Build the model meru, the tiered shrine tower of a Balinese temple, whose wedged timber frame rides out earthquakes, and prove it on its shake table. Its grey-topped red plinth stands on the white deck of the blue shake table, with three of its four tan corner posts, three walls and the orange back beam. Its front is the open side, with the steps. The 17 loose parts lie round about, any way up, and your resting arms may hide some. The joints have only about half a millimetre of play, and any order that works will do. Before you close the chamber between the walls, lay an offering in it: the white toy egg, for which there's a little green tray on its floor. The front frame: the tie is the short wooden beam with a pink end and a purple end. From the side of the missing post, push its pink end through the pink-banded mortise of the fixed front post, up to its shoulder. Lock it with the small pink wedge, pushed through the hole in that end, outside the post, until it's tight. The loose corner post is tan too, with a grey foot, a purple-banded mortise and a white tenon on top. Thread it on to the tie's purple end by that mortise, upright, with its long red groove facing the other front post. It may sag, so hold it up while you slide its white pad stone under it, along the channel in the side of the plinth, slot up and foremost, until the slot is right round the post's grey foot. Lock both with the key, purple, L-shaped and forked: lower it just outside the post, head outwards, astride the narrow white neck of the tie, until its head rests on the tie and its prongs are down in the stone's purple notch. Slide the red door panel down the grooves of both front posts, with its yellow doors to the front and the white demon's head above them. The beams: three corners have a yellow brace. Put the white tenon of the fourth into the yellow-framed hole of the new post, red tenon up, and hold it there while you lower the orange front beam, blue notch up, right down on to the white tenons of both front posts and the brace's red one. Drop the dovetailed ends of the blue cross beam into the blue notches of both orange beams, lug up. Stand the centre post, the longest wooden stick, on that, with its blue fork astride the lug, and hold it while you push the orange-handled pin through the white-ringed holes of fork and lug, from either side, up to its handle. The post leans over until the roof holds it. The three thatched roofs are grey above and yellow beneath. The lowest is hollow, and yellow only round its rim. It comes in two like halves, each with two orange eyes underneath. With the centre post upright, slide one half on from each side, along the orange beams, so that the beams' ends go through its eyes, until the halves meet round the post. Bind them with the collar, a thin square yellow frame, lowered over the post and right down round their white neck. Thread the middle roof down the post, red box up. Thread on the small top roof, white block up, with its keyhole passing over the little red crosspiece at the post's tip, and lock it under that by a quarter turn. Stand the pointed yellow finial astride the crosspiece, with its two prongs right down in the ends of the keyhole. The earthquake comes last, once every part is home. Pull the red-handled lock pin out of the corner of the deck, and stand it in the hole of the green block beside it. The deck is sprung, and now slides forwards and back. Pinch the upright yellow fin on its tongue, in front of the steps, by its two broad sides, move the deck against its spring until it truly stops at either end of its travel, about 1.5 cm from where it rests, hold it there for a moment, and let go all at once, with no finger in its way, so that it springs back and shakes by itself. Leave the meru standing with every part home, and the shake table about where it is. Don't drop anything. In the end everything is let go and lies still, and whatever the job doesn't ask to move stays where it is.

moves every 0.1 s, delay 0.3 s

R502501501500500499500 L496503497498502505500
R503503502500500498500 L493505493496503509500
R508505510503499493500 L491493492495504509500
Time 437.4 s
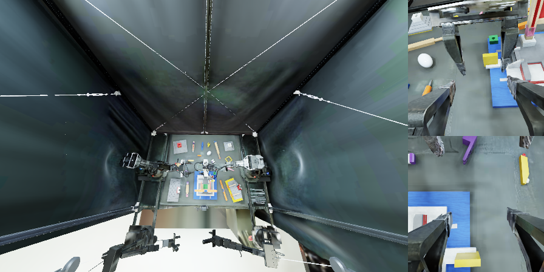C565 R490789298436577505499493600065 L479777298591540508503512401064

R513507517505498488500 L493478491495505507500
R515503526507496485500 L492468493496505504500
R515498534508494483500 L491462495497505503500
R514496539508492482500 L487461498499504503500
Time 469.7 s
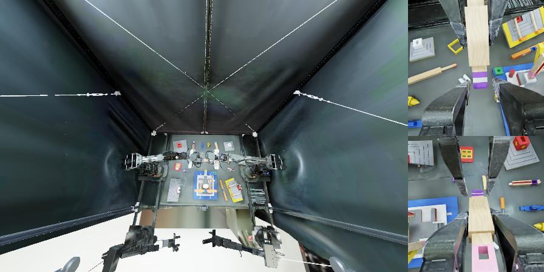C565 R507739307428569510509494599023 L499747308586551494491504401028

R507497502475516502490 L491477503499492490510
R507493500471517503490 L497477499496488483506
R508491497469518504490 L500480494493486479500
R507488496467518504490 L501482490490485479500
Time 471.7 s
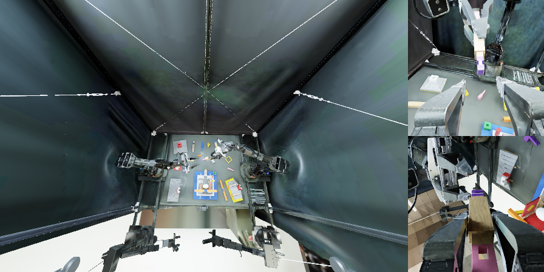C565 R511719306414546476548588496024 L495724303598506518519483403037

R501503499
R501502499
hold
hold
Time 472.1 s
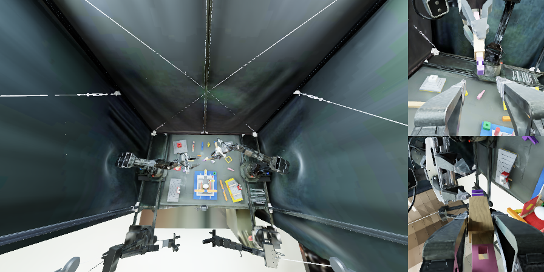C565 R512719305415546476549587496024 L495725302598506518518483403037

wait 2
L503499502
L506498502500499499500
L511498503
L515497504
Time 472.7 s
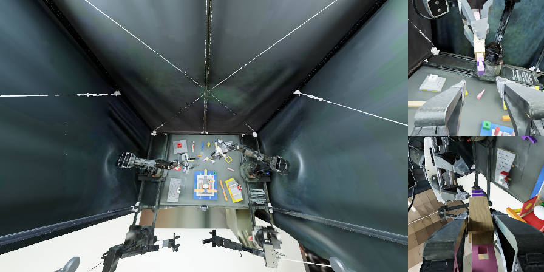C565 R512720305415547476549587496024 L496725302598507517518483403037

L516497505
L515497507
L512497507
L510497506
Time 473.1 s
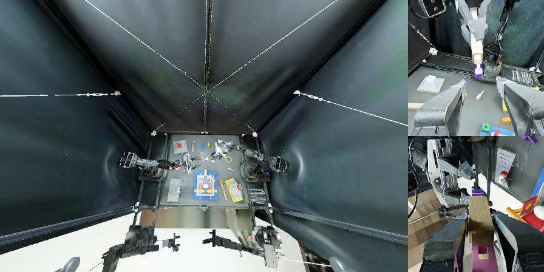C565 R512720305415547476549587496024 L500726302598507517518483403037

L509496505
L509497505501498499500
L506496505
L505496505
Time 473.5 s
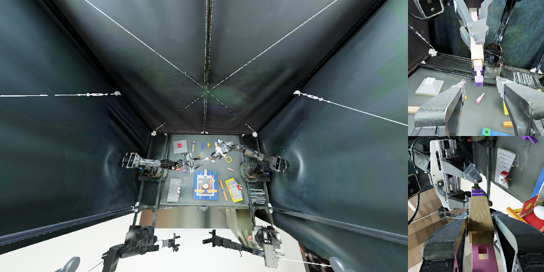C565 R512720305415547476549587496024 L504726303598507517518483403037

L506496504
L504495504
L502495504
L501496505
